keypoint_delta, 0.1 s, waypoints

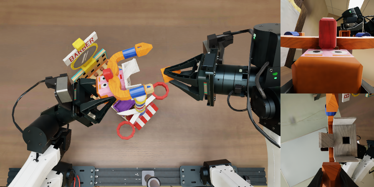R 68 451 179, -91 34 23, 25 90 -34, 18. L -68 537 172, 86 -40 31, 16 -36 -92, 54. Camera 896, 1 96 29, 100 -1 0

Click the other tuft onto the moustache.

R500496492504512496495482509 L499499503497504520499492490
